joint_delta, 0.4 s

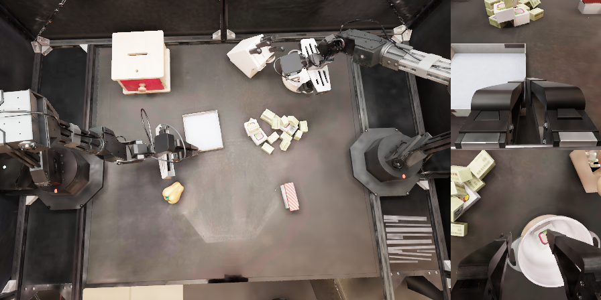R joints -50 -2 34 18 48 -75, 236 -211 83, -1 31 -95, 97 23 6, 42. L joints 10 14 66 4 -53 1, 54 95 27, 10 -90 -43, -99 -11 1, 1. Camera -146 15 917, 22 -1 -98, -4 -100 0

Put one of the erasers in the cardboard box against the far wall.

R572446572499420716499 L500500500500500500499
